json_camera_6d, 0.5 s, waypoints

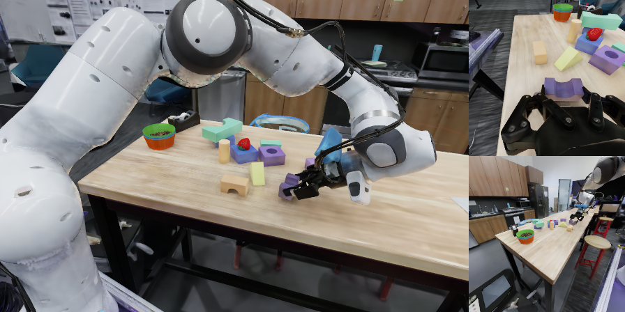R 157 83 757, -73 29 62, 47 -45 76, 74. Camera 478, 2 -87 -49
{"arm": {"position": [0.157, 0.083, 0.757], "rotation": [-0.501, -0.846, -0.185, 0.472, -0.446, 0.761], "gripper": 0.074}}

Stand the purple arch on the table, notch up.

{"arm": {"position": [0.166, 0.099, 0.756], "rotation": [-0.481, -0.856, -0.188, 0.489, -0.440, 0.754], "gripper": 0.034}}
